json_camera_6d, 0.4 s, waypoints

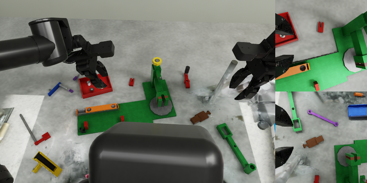R 347 2 767, -25 59 77, -12 -80 58, 44. L -141 -48 905, 33 44 83, -2 89 -46, 44. Camera 833, 0 -59 -81
{"right": {"position": [0.347, 0.002, 0.767], "rotation": [-0.961, -0.055, -0.270, -0.117, -0.805, 0.582], "gripper": 0.044}, "left": {"position": [-0.141, -0.048, 0.905], "rotation": [0.943, -0.138, -0.302, -0.018, 0.887, -0.462], "gripper": 0.044}}

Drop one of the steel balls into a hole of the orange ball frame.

{"right": {"position": [0.346, 0.002, 0.766], "rotation": [-0.963, -0.047, -0.266, -0.124, -0.799, 0.589], "gripper": 0.045}, "left": {"position": [-0.142, -0.095, 0.937], "rotation": [0.887, 0.191, -0.420, -0.348, 0.875, -0.337], "gripper": 0.045}}
